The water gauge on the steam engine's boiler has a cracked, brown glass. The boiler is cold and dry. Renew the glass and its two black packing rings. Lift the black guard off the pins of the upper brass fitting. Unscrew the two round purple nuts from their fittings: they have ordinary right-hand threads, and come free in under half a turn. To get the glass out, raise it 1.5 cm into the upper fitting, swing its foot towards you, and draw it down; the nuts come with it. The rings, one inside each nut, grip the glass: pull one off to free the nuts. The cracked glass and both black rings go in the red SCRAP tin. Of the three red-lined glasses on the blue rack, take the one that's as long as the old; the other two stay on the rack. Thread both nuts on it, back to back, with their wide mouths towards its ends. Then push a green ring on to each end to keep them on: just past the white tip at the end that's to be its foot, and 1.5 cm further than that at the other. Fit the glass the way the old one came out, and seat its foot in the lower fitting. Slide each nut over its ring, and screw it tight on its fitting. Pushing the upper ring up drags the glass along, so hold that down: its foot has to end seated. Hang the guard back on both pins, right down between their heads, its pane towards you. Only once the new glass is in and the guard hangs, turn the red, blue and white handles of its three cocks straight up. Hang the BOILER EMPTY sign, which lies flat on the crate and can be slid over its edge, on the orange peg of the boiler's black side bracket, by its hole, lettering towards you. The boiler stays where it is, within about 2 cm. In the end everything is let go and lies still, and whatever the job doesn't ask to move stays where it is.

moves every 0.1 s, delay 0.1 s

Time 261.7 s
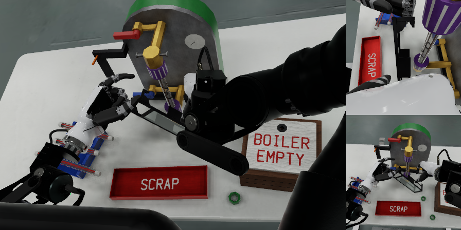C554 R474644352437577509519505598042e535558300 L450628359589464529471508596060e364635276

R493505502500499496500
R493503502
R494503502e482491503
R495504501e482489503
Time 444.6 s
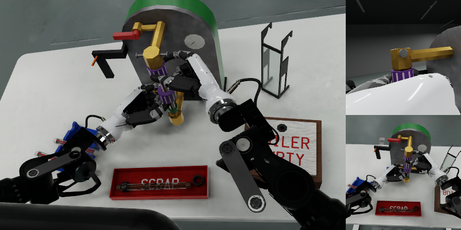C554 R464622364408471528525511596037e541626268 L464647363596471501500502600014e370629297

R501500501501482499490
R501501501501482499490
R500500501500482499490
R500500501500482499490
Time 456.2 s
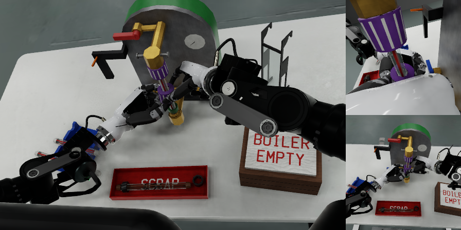C554 R465643364407537505514522597036e548597291 L464647363596472501500503600014e370629297

R501499501500500500491
R501499501500500500491
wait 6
L499500501500500500540
L499500501500500500540
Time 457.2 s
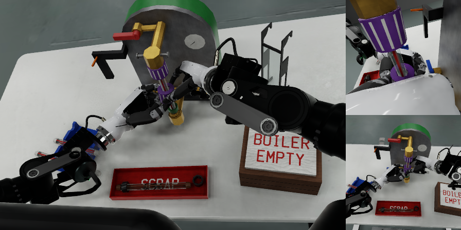C554 R465643364407537504513522597036e548597291 L464648363596472501500503600019e370629297

L499499501500500500526
L501497499500500499507
L501497499
L501498500
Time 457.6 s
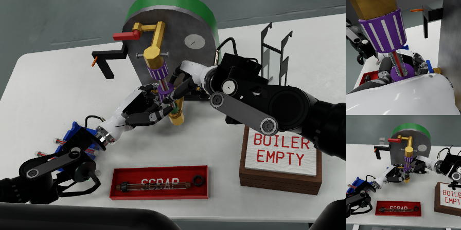C554 R465643364407537504513522597036e548597291 L464648364596472502499503600043e369629296

L501498500
L495500500
L489502500
L485504500
R500502500503501498490 L485505500
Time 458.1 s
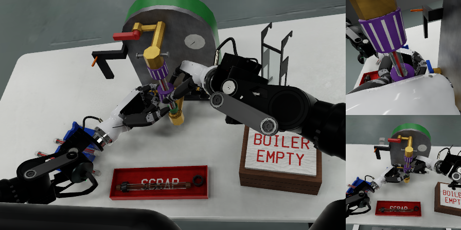C554 R465643364407537504513522597036e548597291 L461649363596472502499503600043e368629296

R500504500505501497490e501492503 L485505500
R500505500506501497490e501491503 L485505500
R500500500504499498490 L491503500
R500502499505499497490 L497502500499500508505
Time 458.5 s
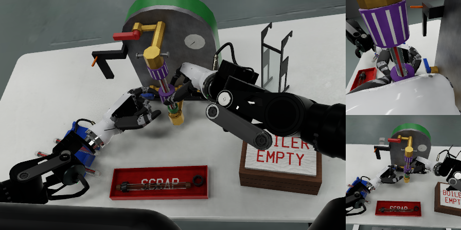C554 R465644364409540508515515598036e548595292 L456650363596472502499503600043e364627295

R501506499508500495490 L500500500499499515505
R500510498505501497490 L499497500499499517506e485488504
R500513498e497499503 L500497500499500516505
R500512498e498496504 L500497501500500511500
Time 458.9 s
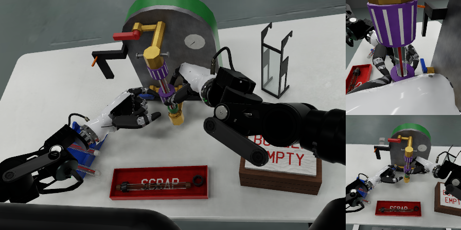C554 R465647364410543512516507598036e548595292 L456651363600494503497505600046e360624297

R499507499 L500498501500500510506
R499508498 L500500500499499511506
R499510498499501500490 L501497500500499511500
R500509498 L501497500500500507500
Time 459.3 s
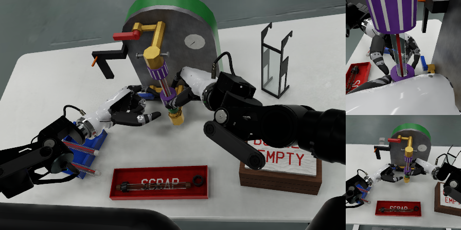C554 R465648364410542512517506598036e547595293 L456651363599510504495506600048e358620300

R500509498 L501498500500500506505
R500509498e497497504 L500500500500500508505
R500510498e497496504 L501498500500500508500
R499505499 L500498501500500507500
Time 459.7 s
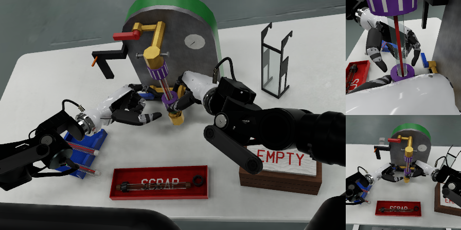C554 R465651364410542513517507598036e547595293 L456650363598520505494506600049e358618302

R499506498 L501498500500500506500
R499506498 L500499501500500504500
R500507498500501500490 L501499500500500505505
R500507498502501501490 L500500500499500508505
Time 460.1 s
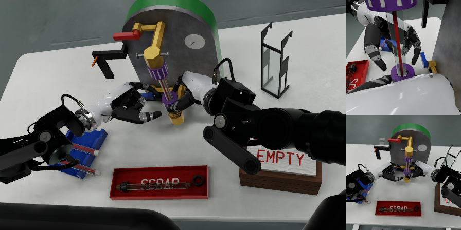C554 R465652364410542513517506598036e546595293 L456651363596528505493506600050e359615305

R500508498503501501490 L501498500500500508500
R500508498502501501490 L501497501500500508500
R500507498 L502498500500500506500
R500507497494500501490 L503497500500500510500
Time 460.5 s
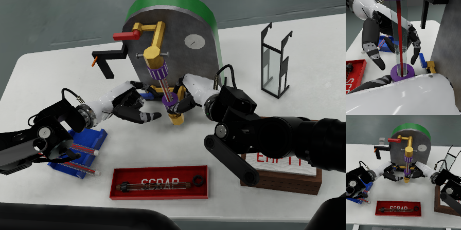C554 R465653364410540516518502598036e546597293 L456650363592538505492506600051e361610310

R500506496488500501490 L502499499499499516500e514472525
R500504497492500496490 L504495501499499518500e522445538
R501504498498500491490 L504493503500500518500
R500505498501500495490e495491508 L503490506502501518500
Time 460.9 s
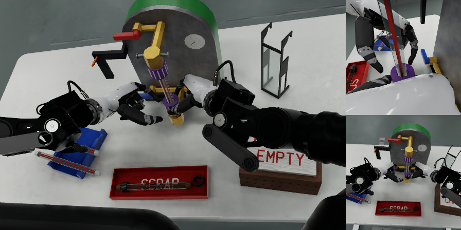C554 R465654364412545513520511597036e545595294 L457652362580560504488509599051e369596319

R499506499502500500490e497497503 L504489506502501517500e545433519
R499505499502500501490 L505490505502500511500
R500505498 L505490505503501504500
R500505498
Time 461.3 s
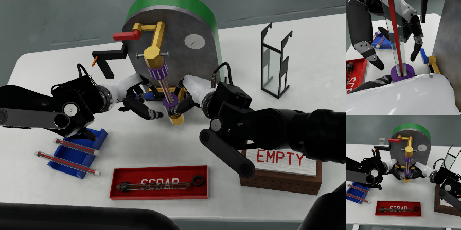C554 R465654364411544515520507598036e545594295 L458650363570572505487506599051e380577325

R500505498
R500505498
R500504498
R500504498
R500505498
R500505498
R500504498
R501502498497500500490
R501500497494500499490
R501501497494498499490
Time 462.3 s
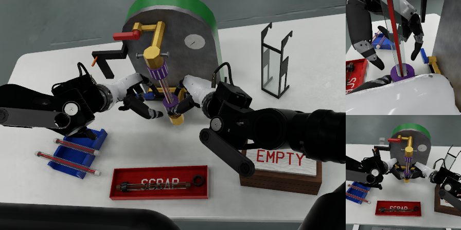C554 R465654364411544513520511597036e545594295 L458650363569572505487506599051e380577326

R500501498496496499490
R500503498500496500490
R500503498504496501490
R501505498504497501490e502500499
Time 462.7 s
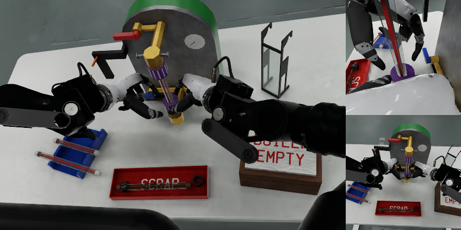C554 R465654364411544509515510598036e545593295 L457650363569572505487506599051e380577326

R501505498503497501490e501500499
R500504498502496500490
R500505498500496500490
R500505498
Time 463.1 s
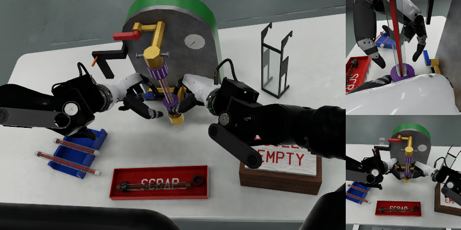C554 R465654364410543506510506599036e545593295 L457650363569572505487506599051e380577326

R501505497
R501505497
R501504498
R501504498
R501505497
R501505497
R501504498
R501502496493499497490
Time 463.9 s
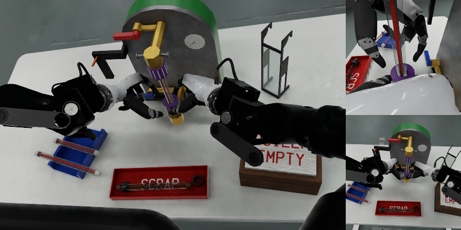C554 R465654364410542506509506599036e545592295 L457650363569572505487506599051e380577326

R502500495488498495490
R502500496492496495490
R501502497496495498490
R501504497499499500490
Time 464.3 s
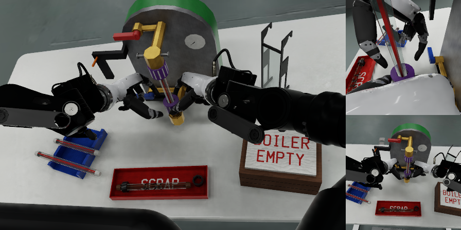C554 R465654364411546497505516599036e545590296 L457650363569572505487506599051e380577326

R501504497502503500490
R500505497504502501490
R500506498504499502490
R500507498503498501490
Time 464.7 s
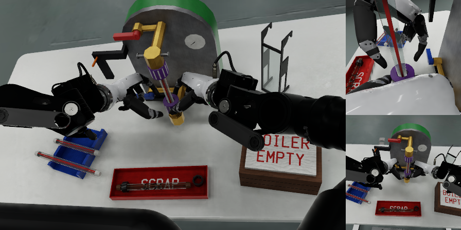C554 R465654364411545501507510599036e545591296 L457650363569572505487506599051e380577326

R500507498502498501490
R500506498
R501505498
R501505498
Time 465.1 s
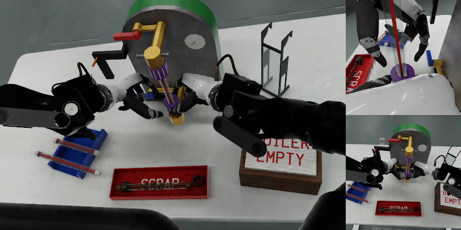C554 R465654364410543501505508600036e545592295 L457650363569572505487506599051e380577326

R501504498
R501504497
R501504497
R500504498
R500504498
R500504498
R500503498
R500502498
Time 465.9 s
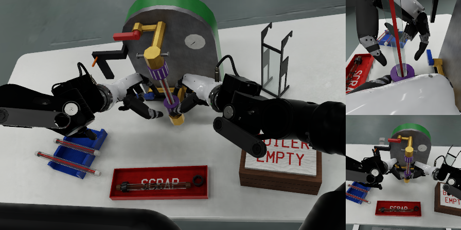C554 R465655364410544501505508600036e545592295 L457650363569572505487506599051e380577326

hold
hold
hold
R500503499499497500490
R500505499499495500490
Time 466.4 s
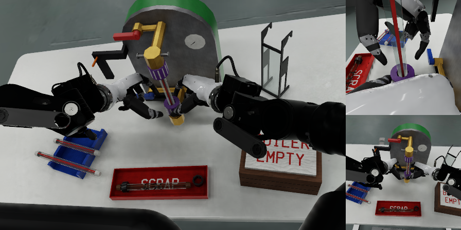C554 R465655364410544499503509600036e545592295 L457650363569572505487506599051e380577326

R501506499498496500490
R500504499498497500490
R501503500499496500490
R502503501499494500490
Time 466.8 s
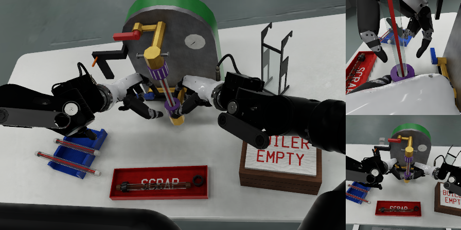C554 R465657364410543493497510599036e545592296 L457650363569572505487506599051e380577326

R502503501500496500490
R501503502500497499490
R500503502500496499490
R500503502500496499490
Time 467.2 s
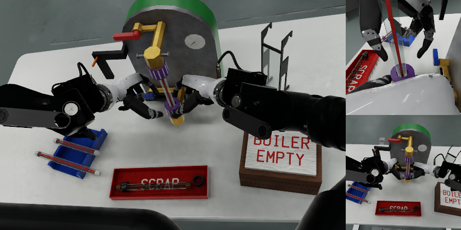C554 R465657364411543487491510599036e544592296 L457650363569572505487506599051e380577326

R500501500500495500490
R499500499500494500490
R499500499500496500490
R500501498500496500490
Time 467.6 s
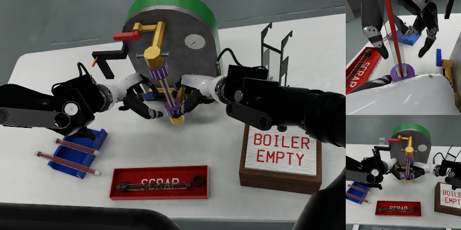C554 R465658364412543482485510598036e542592297 L457650363569572505487506599051e380577326

R502501498500494500490
R502501498500496499490
R501502500500496499490
R501502501499493499490
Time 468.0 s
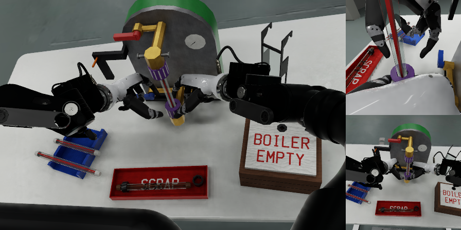C554 R465658364413543476478510597036e542592298 L457650363569572505487506599051e380577326

R501502500499503499490
R500501500500514499490
R501500500500518500490
R501500500500518501490
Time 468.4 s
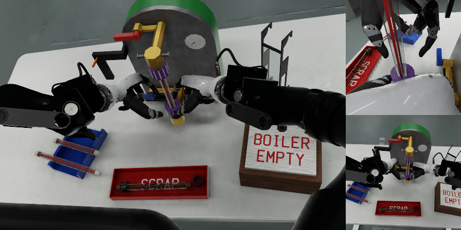C554 R465658364411544487491511599036e543593297 L457650363569572505487506599051e380577326

R501500499500519501490
R501501499500519501490
R500500499499518501490
R500500499499518500490
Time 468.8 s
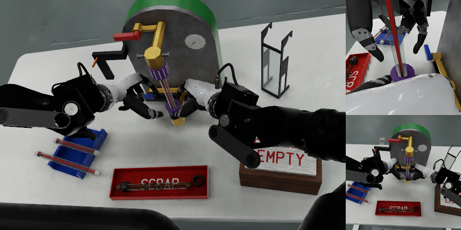C554 R465658364411543512518510598036e544595296 L457650363569572505487506599051e380577326

R500500499500518500490
R499501499500517500490
R499501500500510500490
hold
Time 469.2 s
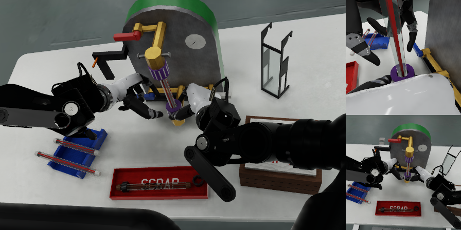C554 R466659364416543532539510591036e541597297 L457650363569572505487506599051e380577326

hold
hold
hold
R499500499499500500527
R499500499499500500527
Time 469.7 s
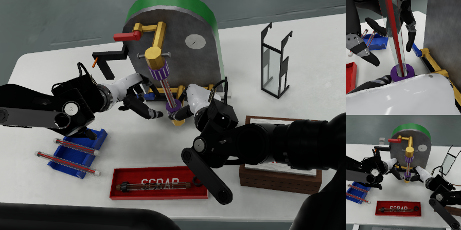C554 R466659364416544532540510591040e540597297 L457650363569572505487506599052e380577326

R499499500500499501514
R498498501501499501505
hold
hold
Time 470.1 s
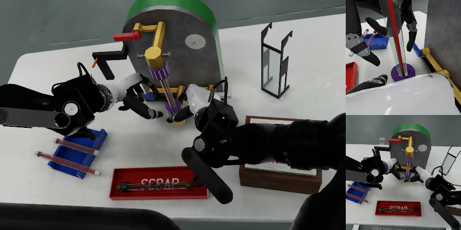C554 R466659364416544531539510591052e540597297 L457650363569572505487506599052e380577326

hold
R505497498
R510494496
R514493496
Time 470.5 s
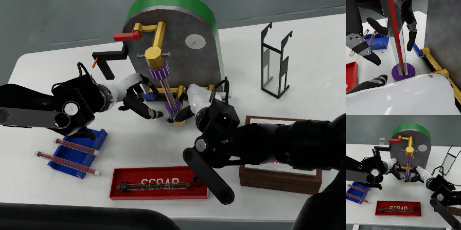C554 R467658363415543531539510591052e542597296 L457650363569572505487506599052e381576326

R514493496 Le508487500
R514493496 Le510484500
R508495498 L503497501
R508495499501498498505
